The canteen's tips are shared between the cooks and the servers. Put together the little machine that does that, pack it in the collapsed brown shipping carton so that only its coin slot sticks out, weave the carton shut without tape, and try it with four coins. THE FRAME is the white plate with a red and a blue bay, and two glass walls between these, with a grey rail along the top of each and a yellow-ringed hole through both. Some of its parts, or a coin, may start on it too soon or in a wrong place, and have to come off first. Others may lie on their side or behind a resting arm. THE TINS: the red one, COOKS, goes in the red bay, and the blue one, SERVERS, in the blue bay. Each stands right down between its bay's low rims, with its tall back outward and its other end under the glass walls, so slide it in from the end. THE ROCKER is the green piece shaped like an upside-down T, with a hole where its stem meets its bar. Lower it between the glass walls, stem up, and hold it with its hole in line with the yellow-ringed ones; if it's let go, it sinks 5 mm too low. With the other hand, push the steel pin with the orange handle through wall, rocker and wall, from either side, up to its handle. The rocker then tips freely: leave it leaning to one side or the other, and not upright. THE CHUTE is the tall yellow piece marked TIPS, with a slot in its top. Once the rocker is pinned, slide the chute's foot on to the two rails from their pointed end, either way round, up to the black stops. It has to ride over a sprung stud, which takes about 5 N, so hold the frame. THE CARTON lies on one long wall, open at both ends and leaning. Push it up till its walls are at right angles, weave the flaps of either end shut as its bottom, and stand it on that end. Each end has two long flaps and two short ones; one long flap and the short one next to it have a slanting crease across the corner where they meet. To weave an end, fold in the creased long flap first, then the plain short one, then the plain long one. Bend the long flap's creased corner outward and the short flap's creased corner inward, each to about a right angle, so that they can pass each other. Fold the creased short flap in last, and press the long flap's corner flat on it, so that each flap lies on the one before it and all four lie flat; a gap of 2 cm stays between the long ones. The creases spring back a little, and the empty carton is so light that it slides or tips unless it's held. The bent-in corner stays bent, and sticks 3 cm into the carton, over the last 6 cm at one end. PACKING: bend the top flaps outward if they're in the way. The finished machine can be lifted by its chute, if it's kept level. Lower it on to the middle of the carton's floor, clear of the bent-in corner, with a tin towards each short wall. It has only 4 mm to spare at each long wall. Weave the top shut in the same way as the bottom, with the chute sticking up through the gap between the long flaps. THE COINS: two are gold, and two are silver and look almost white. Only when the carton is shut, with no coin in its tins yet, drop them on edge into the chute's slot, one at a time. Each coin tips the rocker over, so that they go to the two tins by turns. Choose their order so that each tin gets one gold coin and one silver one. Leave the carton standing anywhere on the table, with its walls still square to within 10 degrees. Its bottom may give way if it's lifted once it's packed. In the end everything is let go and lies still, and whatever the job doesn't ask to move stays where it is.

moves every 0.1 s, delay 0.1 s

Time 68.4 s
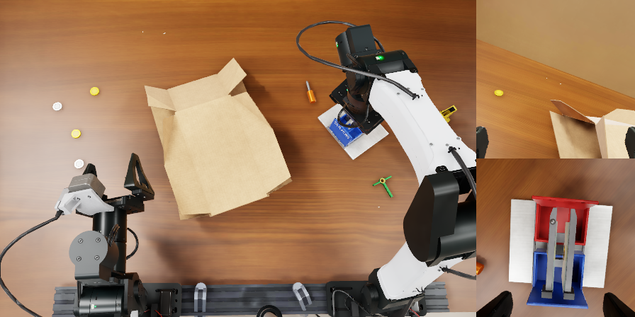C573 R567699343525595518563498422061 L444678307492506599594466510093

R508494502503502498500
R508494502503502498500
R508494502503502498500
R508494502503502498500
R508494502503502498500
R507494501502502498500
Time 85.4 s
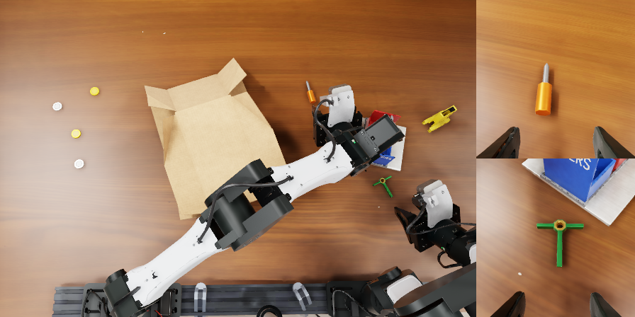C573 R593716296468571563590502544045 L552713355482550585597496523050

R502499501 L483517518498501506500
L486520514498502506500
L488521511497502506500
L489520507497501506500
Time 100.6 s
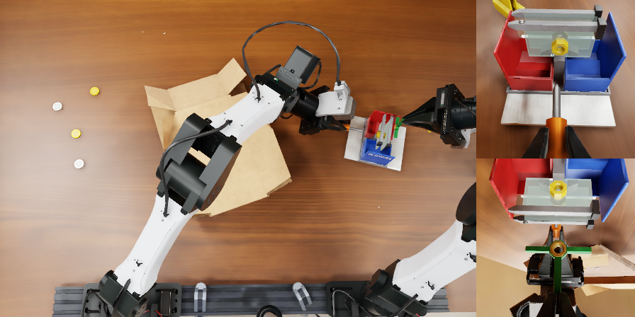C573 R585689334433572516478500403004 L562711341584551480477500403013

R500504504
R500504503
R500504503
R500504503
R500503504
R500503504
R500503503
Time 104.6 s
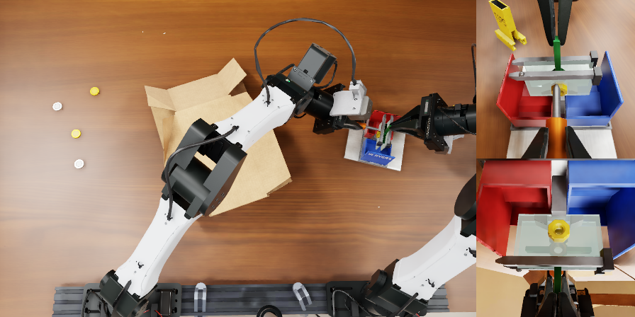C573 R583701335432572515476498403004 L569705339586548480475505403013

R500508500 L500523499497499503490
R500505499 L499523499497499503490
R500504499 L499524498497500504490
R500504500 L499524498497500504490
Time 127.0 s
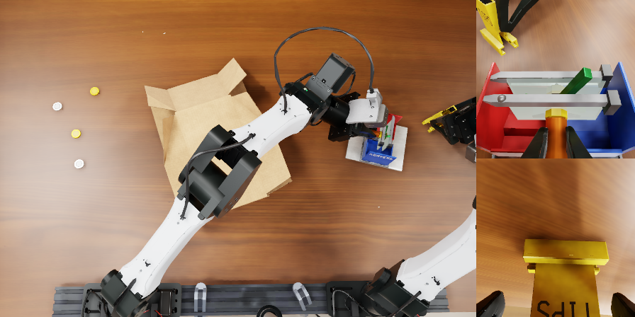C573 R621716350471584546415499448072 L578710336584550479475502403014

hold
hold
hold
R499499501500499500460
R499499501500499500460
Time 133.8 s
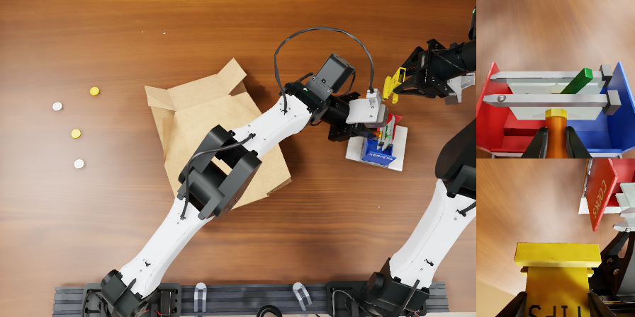C573 R586693357448585508476495403040 L578710336584550479475502403014

R501495502505499500490
R500497501505499500490
R499499499503499501490
R498496498504499501490
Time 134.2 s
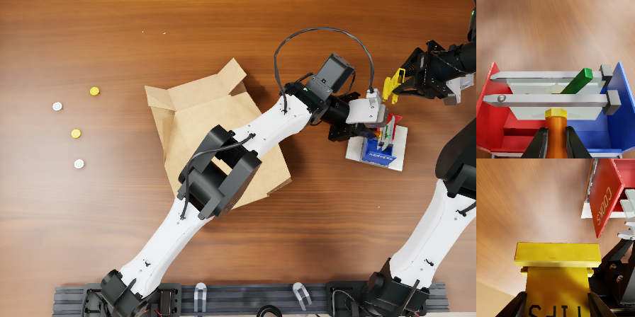C573 R586695357448585508476495403040 L578710336584550479475502403014

R498495500505499500490
R497493499504499500490
R498486500505499500490
R499484500505499500490
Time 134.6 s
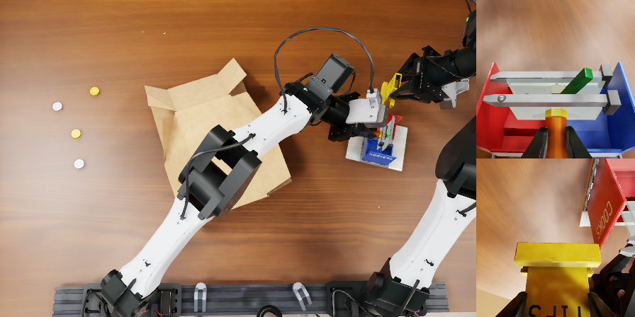C573 R586699357447585508476494403040 L578710336584550479475502403014

R500483500505499500490
R500483500505499500490
R499483501506499500490
R499483501506499500490
R499483500505499500490
R499483501505499500490
R499483501505499500490
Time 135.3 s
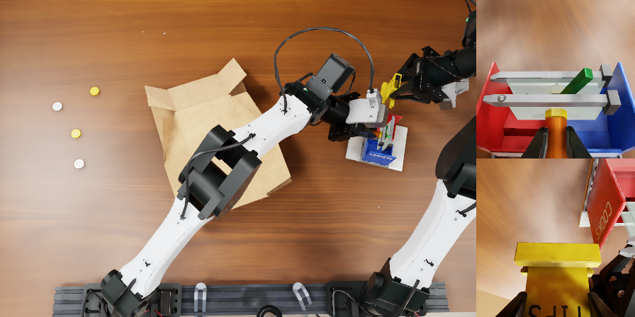C573 R586699357447585507476494403040 L578710336584550479475502403014

R500483502506499500490
R500483502506499500490
R499483501506499500490
R499483501505499500490
R499477501505499500490
R499471502506499500490
R500471504507499499490
R501474505507499499490
R501481504507500499490
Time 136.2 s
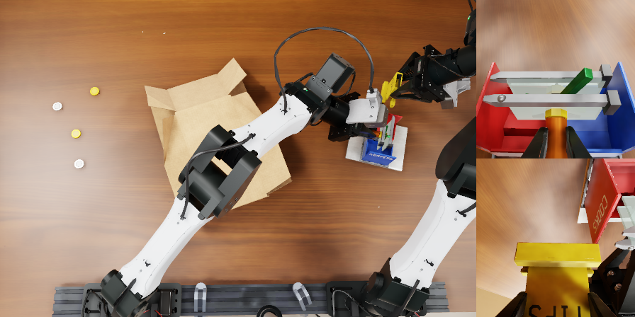C573 R585697357447585507476493403040 L578710336584550479475502403014

R501485504507500499490
R500489502506499500490
R499491499505499500490
R499489500505499500490
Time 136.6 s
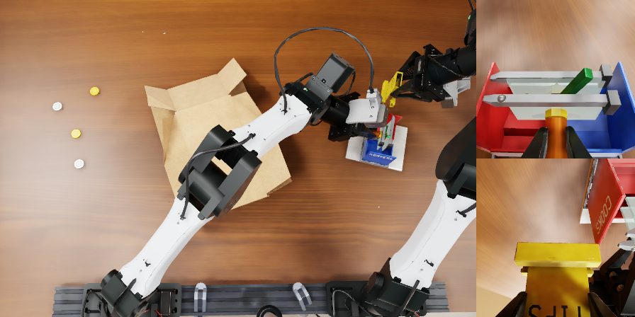C573 R586698357447585508476495403040 L578710336584550479475502403014

R499486500505499500490
R500483501505499500490
R500483501505499500490
R500484501505499500490
R500484502506499500490
R500484502506499500490
R499484501505499500490
R499483501505499500490
R499483501505499500490
R499484501505499500490
R500484502505499500490
R500483502505499500490
R500478503506499500490
R500472504506499500490
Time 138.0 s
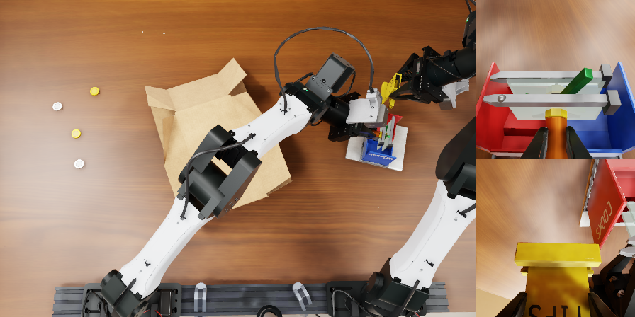C573 R586699357447585508476494403040 L578710336584550479475502403014

R500472505506499499490
R501476506507499499490
R501486504506500500490
R501490502505500500490
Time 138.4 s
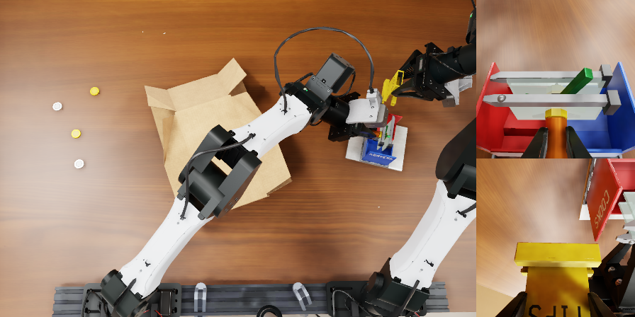C573 R586696357447585508476495403040 L578710336584550479475502403014

R500493501505499500490
R499494499504499500490
R499491499504499500490
R499487500504499500490
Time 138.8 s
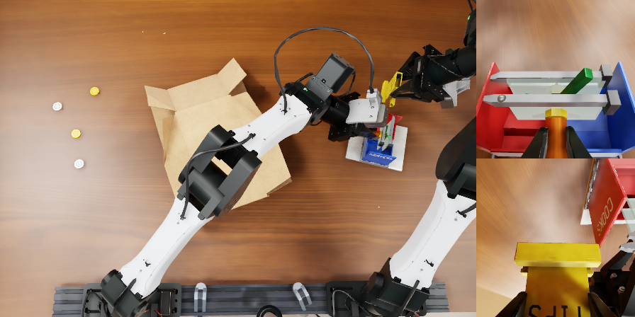C573 R586698357447585508476495403040 L578710336584550479475502403014

R499486501505499500490
R500485501505499500490
R500485501505499500490
R500485500505499500490
R499486500505499500490
R499486500505499500490
R499485501505499500490
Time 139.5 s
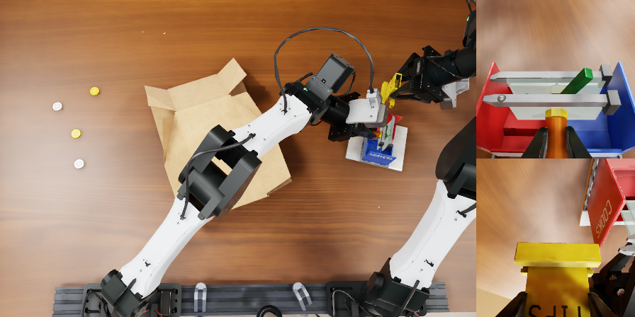C573 R586699357447585508476494403040 L578710336584550479475502403014

R500484501505499500490
R500483501505499500490
R500484501505499500490
R500483502506499500490
R499478503506499500490
R499472503505499500490
R500473504506499500490
R501476507507499499490
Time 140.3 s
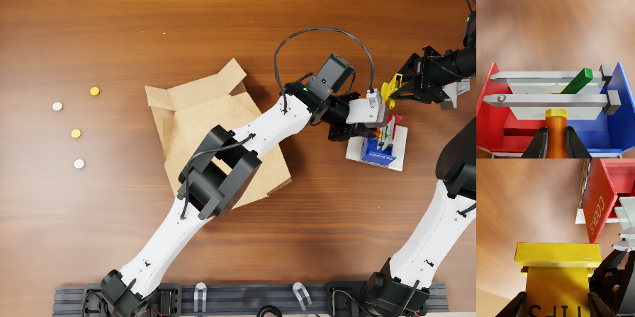C573 R585698356447584507476493403040 L578710336584550479475502403014

R500486504506499500490
R501489504506500500490
R501493502505500500490
R499495500504499500490
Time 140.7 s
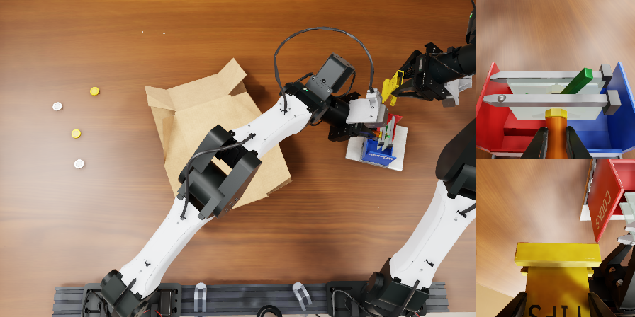C573 R586697357447585509476495403040 L578710336584550479475502403014

R498491499504499500490
R499488500505499500490
R500486500504499500490
R500484500505499500490
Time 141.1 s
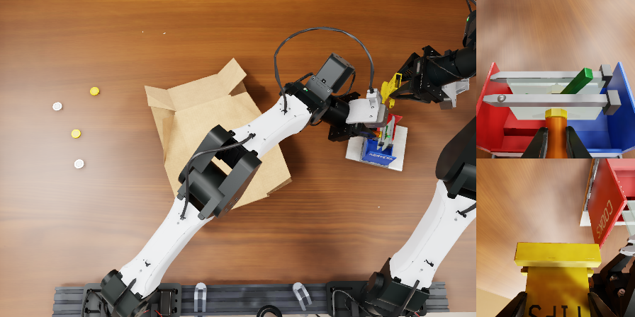C573 R586699357447585508476494403040 L578710336584550479475502403014

R500484501505499500490
R500484501505499500490
R499484501505499500490
R500484502505499500490
R500484502505499500490
R500484502506499500490
R500484502506499500490
R499484501505499500490
R499484501505499500490
R499484501505499500490
R501488498505499500490
R503491495505499499490
R502490495504499499490
R504489495505498499490
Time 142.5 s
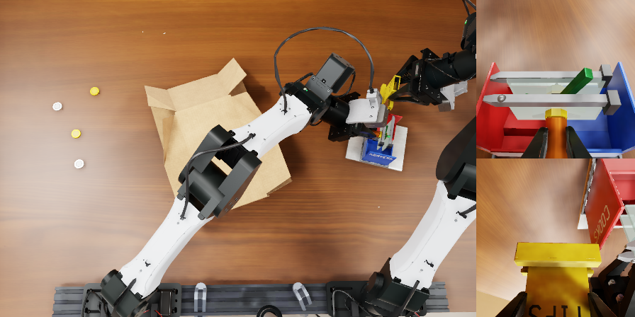C573 R585700356447585507477494403040 L578710336584550479475502403014

R505488495505498499490
R506490494505498498490
R507490495505499498490
R507492493504499498490
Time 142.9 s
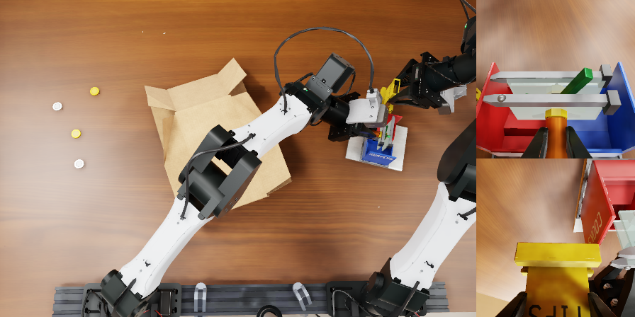C573 R585701355447584507477494403040 L578710336584550479475502403014

R508495492503499498490
R507495493503498498490
R507495494502498498490
R506495495502498497490
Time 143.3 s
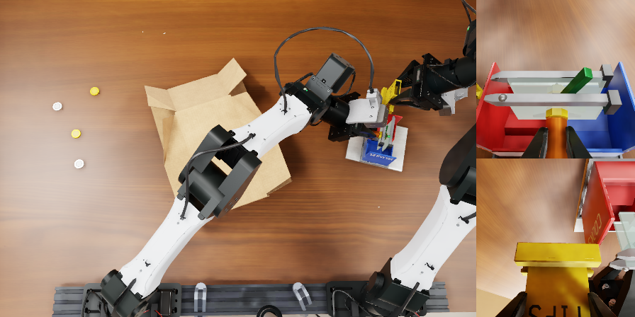C573 R586701354446584509477496403040 L578710336584549479475502403014

R506495495502499497490
R506495495502499497490
R506495495
R506495495
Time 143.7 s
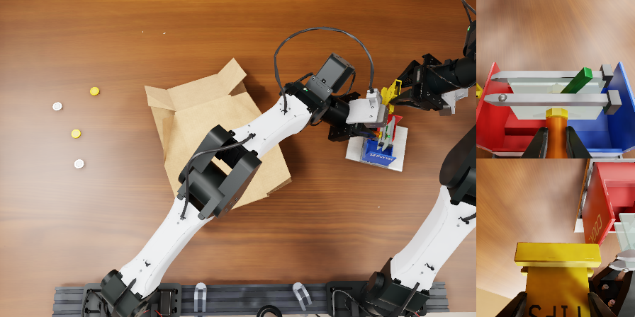C573 R586701354446584510478497403040 L578710336584549479475502403014

R506495495
R506495496
R506495495
R506495495
R506495495
R506495495
R506495496
R508493494
R510492493
R507493495
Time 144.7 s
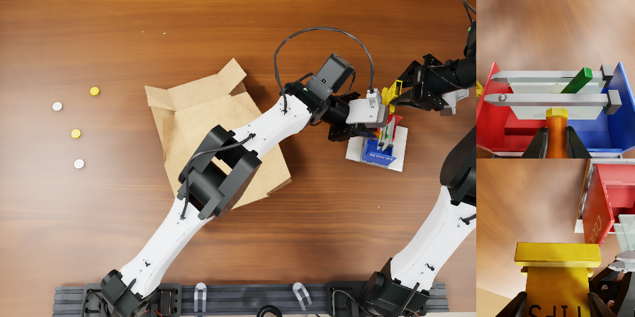C573 R586701354446584510478498402040 L578710336584549479475502403014

R503495497
R501496498
R501496498
R501496498
R501496498
R501496498
R502496498
R501496498
R502496498
R502496498
R502496498
R501496498
R501496498
R502496498
R502496498
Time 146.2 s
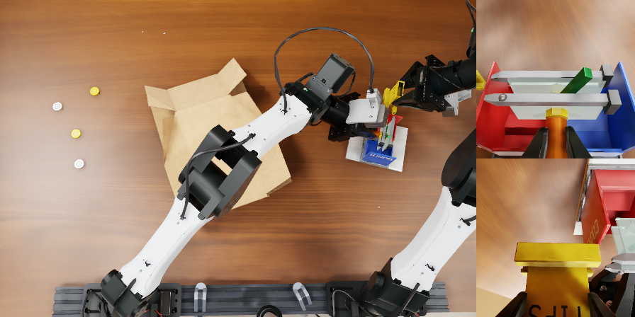C573 R587701354447584511478498403040 L578710336584549479475502403014

R502496498
R501496498
R501496498
R501496499
R501496499
R501496499
R501496499
R501496499
R501496499
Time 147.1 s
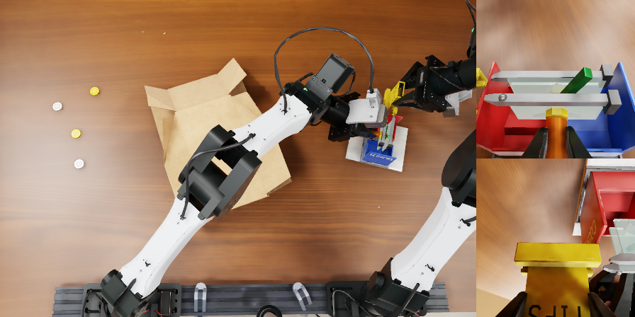C573 R588701353448585510478498403040 L578710336584549479475502403014

R500496500
R499497500
R499497501
R499497501
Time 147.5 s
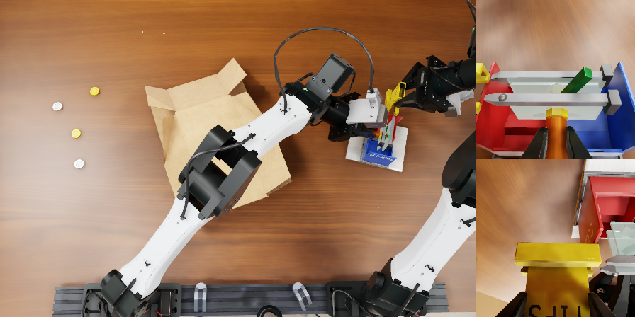C573 R588701353449586510478498402040 L578710336584549479475502403014

R499497501
R499497499500501501490
R499497497
R498497498
R498497500
R499497501
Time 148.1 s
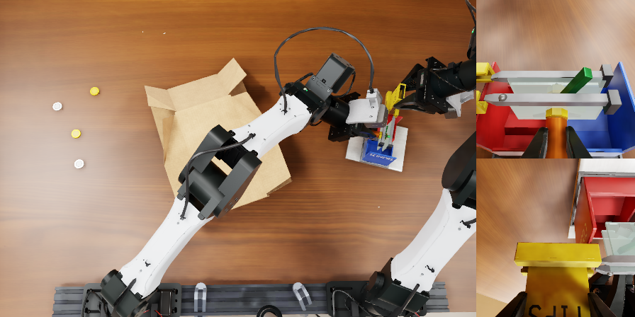C573 R588701352449586509478498402040 L578710336584549479475502403014

R499497501
R499497501
R499497501
R499497501
R499497502
R499497502
R499498502
R499498502
R499498502
R499498502
R499498502
R499498502
R499498502
R499498502
R499498501
R500498501
hold
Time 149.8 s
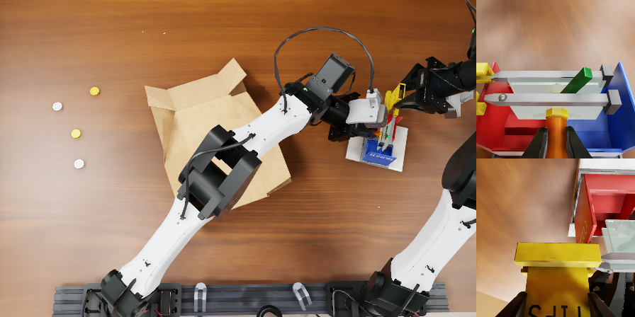C573 R588700352449585509478498402040 L578710336584549479475502403014

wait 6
R500499497
R499499494
R499500494
R498503492499501501490
R497506490
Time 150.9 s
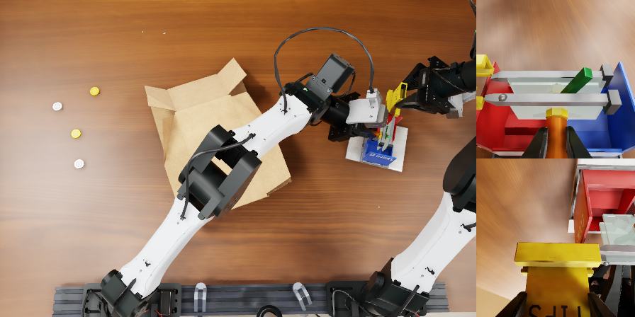C573 R588698351449585511478500402040 L578710336584549479475502403014

R497507490
R497507488497500501490
R496507486496500501490
R496507485496500501490
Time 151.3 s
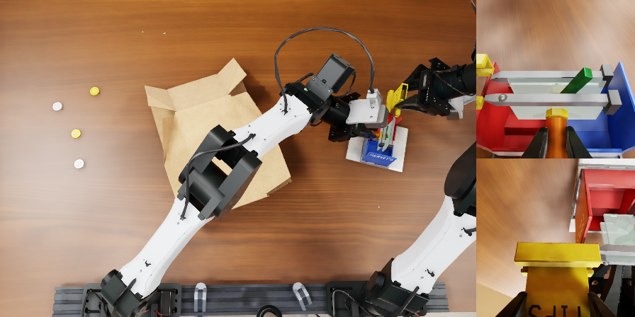C573 R588698351449585514477502403040 L578710336584549479475501403014

R495508487495500501490
R495508490495499501490
R494508491495499501490 L499501502
R496509492496499501490 L499501502
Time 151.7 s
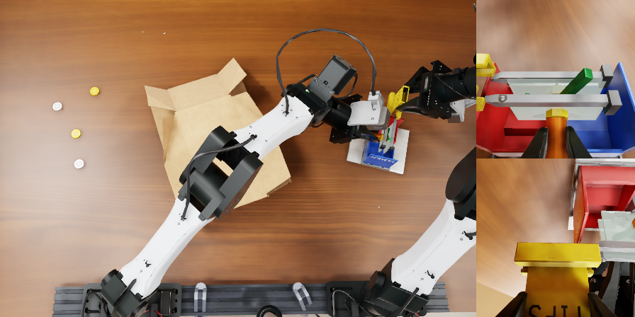C573 R588698349449585514476501403040 L579710335584549478474501403014

R497510493496499501490 L499501502
R496509493496499500490 L499501502
R496509494496499500490 L499500502
R496510494496499500490 L499501502
R497510494496499500490 L499501502
R497510494496499500490 L499501502
R497510494496499500490
R497510494496499500490
R497509494496499500490
R498509494497499500490
R499509494497499500490
R499509494497499500490
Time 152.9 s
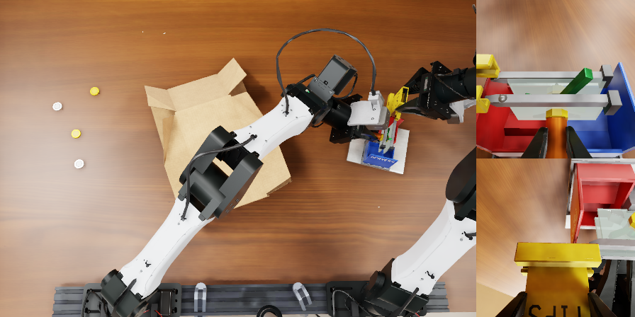C573 R588697349448584513476501403040 L579710335584549478474501403014

R499510495497499500490
R499510495497499500490
R498510491496499500490 L500500503500499500490
R497510486496499500490 L500501505
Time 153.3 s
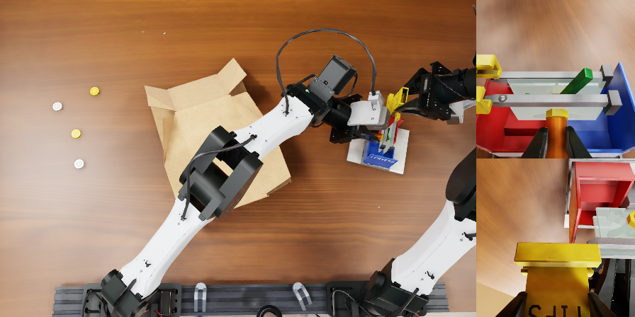C573 R587697348448584513476501403040 L579710335584549478474501403014

R497511482497499500490 L501501507500499501488
R497510482 L501500509500500500488
R498510483 L502500511500500500488
R500510484 L503500512
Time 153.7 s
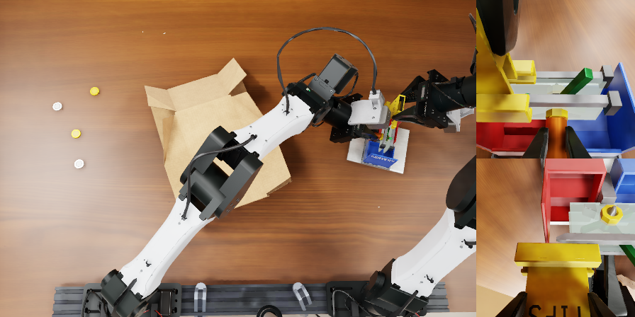C573 R585697343446584512476498403040 L579710335584550478474500403013

R501510484498499498490 L502500513
R502506486 L502500511
R501505483 L502500511
R500506479497500498490 L502500513
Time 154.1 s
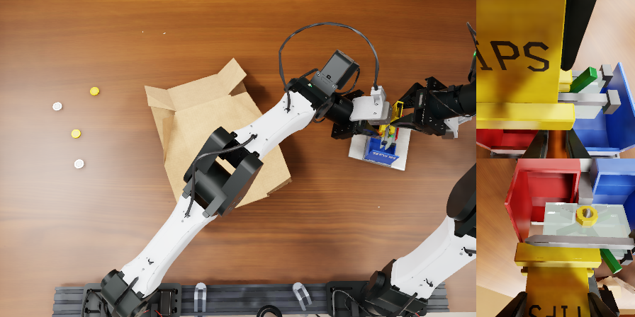C573 R584698340447584514477501403040 L580710337583550477474499403013

R498508477495500499490 L501500516
R497510474494500500490 L501499518503498499490
R495512472492499500490 L500499518504497499490
R494513470491499501490 L499499519505496499490
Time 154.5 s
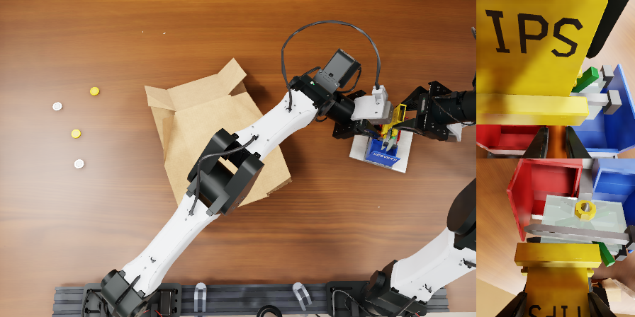C573 R585697338449584519477507403040 L581710336583548473471496404013

R494514472489500501490 L498499520505496500490
R493516475488500502490 L497500518505495500490
R494517477487500502490 L496500517506495500490
R494517478487500502490 L494501514506494500490
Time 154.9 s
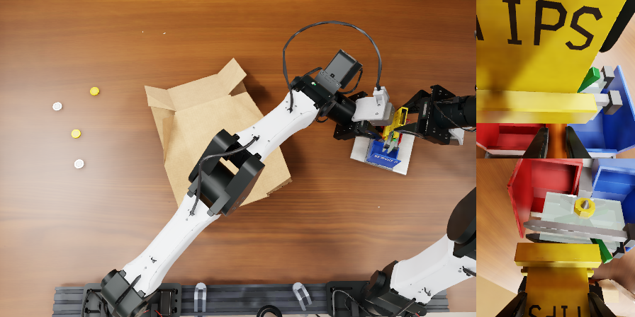C573 R585696337449584521477510403040 L581710335583547471469496405013

R494517478487500502490 L493500512505494502490
R494517478487500502490 L492501509504493503490
R495517479488500502490 L493500510503493503490
R495517479488500501490 L493501511502494504490
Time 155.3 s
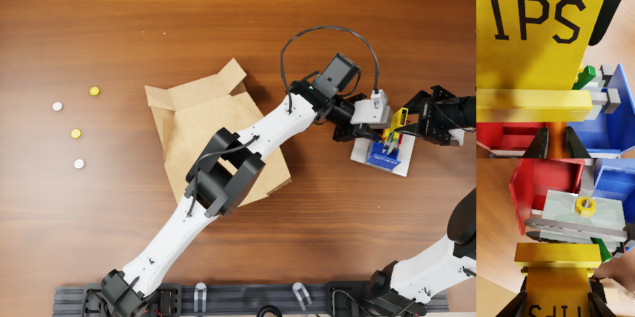C573 R585696336449583520477509403040 L581710334584546472469500405013

R496517480488500501490 L494500512502494504490
R496517480488500501490 L495500513502494503490
R496517481488500501490 L495500513502494504490
R496517481488500501490 L494500513502494504490
R496517481488500501490 L495500513502494503490
R496517481488500501490 L495500513502494503490
R496517481488500501490 L494500513502494504490
R497516482489500501490 L495500513502494503490
R497516482489500501490 L495500514502494503490
R497516482489500501490 L495500513502494503490
R497516482489500501490 L495500514502494503490
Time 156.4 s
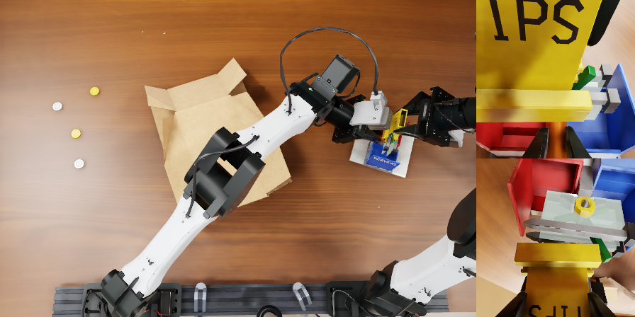C573 R585696336448583520477508403040 L581710334584546472469500405013

R496516482489500501490 L495500514502494503490
R496516482489500501490 L495500514502494503490
R497516482489500501490 L495500514502494503490
R497516482489500501490 L495500514502494503490
R496516483489500501490 L495500514502494503490
R497516483489500501490 L495500514502494503490
R500500500500500500490 L500500500500500500490
hold
hold
hold
hold
L500500500
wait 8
R500500500
hold
hold
hold
hold
hold
R501502497499501500490 L500500501
R501504493497502500490 L499500502
R501506489496503500490 L499500504
R500508486495504501490 L499500505
R500510484493505501490 L499499507
R501513482492505501490 L499499510
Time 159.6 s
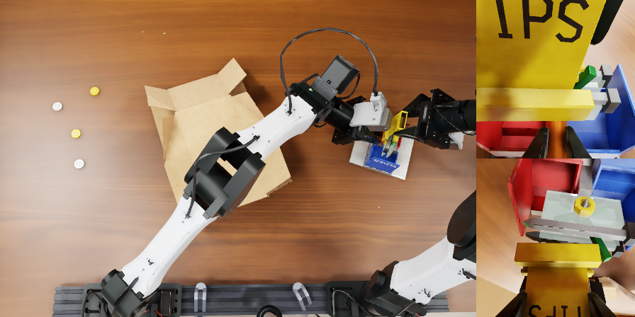C573 R584696334448583520476508403040 L580711333584546471468498405013

R501514481491506501490 L499499513
R501515481490505501490 L499499516503498499490
R501516481490505500490 L499499518504498499490
R501516483490503500490 L499499520505498498490
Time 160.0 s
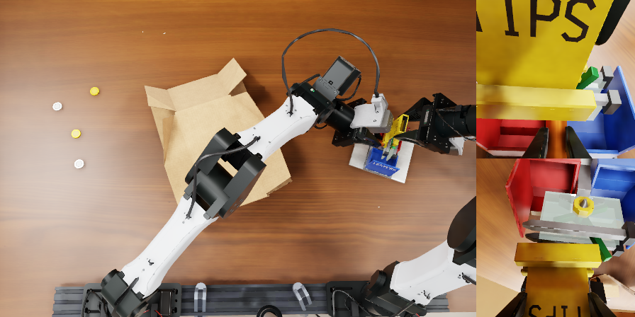C573 R585696333448583521472507404040 L580710331583546469467495406013

R501516484490503499490 L499499522505498498490
R501516485490502499490 L499499524505497497490
R501516485490502499490 L498499525506497497490
R501516485490502499490 L498499526506497497490
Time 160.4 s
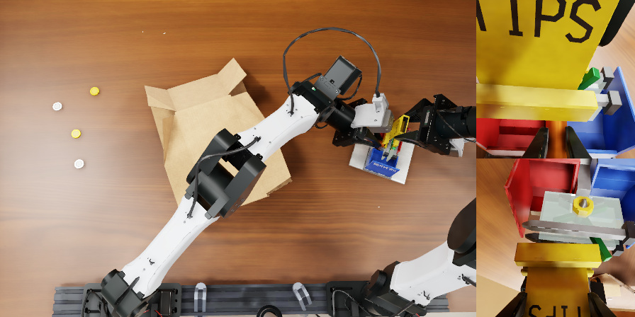C573 R585696332447582522471507405040 L580710331582546467466493406013

R500516485490502499490 L497499528506497497490
R500516485490502499490 L497499529506496497490
R500516485491502499490 L496498530507496497490
R501516485491502499490 L496498530507496498490
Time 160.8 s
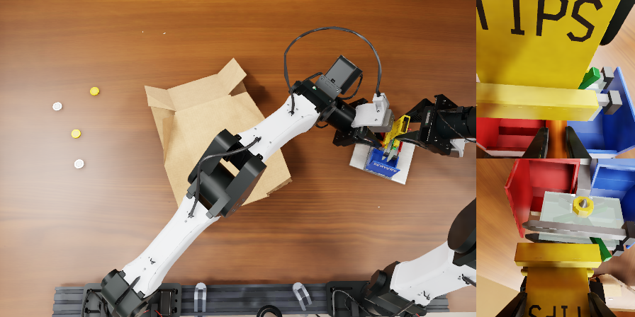C573 R585696332448582522470506405040 L581710331582546466465493407013

R500516485490502499490 L496498530507496498490
R500516485490501499490 L495498530508495497490
R500516485490501499490 L495498530508495497490
R501516485491501499490 L495499529508495497490
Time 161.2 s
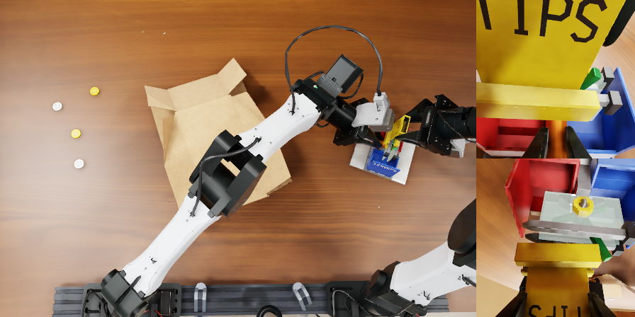C573 R585696332448582522470507405040 L581710331582546465465492407013

R500516485491501499490 L495499529508495497490
R500516485490501499490 L495499529508495497490
R500516485490501499490 L494499529508495497490
R500516485490501499490 L494499529508495497490
R500516485490501499490 L494499529508495498490
R500516485490501499490 L494499529508495498490
R500516485490501499490 L494499529508495498490
R500516485490501499490 L494499529508495498490
R500500500500500500490 L500500500500500500490
hold
L499500502
L499500503
L499500502
L500500501
L500500500
hold
